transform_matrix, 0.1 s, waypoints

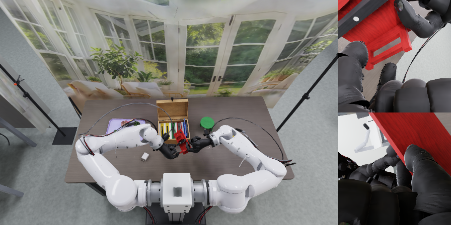R 349 -77 248, 21 61 -77, 51 -74 -44, 2, tips 20 -135 188, 18 -152 184, -2 -123 118, 10 -123 107, 24 -120 99. L 315 -10 237, 52 -59 -62, -85 -42 -31, 30, tips -24 119 198, -21 159 195, -28 122 116, -12 121 111, 6 120 103. Camera -180 16 1365, 57 1 -82, -1 -100 -2
right matrix: 0.835 0.507 0.214 0.349 0.294 -0.739 0.606 -0.077 0.465 -0.443 -0.767 0.248; gripper: 0.002; thumb: 0.020 -0.135 0.188; index: 0.018 -0.152 0.184; middle: -0.002 -0.123 0.118; ring: 0.010 -0.123 0.107; little: 0.024 -0.120 0.099
left matrix: 0.073 -0.854 0.515 0.315 -0.687 -0.418 -0.595 -0.010 0.723 -0.310 -0.617 0.237; gripper: 0.030; thumb: -0.024 0.119 0.198; index: -0.021 0.159 0.195; middle: -0.028 0.122 0.116; ring: -0.012 0.121 0.111; little: 0.006 0.120 0.103

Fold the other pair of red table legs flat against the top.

right matrix: 0.842 0.496 0.214 0.349 0.283 -0.742 0.607 -0.077 0.460 -0.451 -0.765 0.248; gripper: 0.000
left matrix: 0.060 -0.853 0.518 0.310 -0.707 -0.403 -0.582 -0.030 0.705 -0.331 -0.627 0.227; gripper: 0.032; thumb: -0.023 0.120 0.197
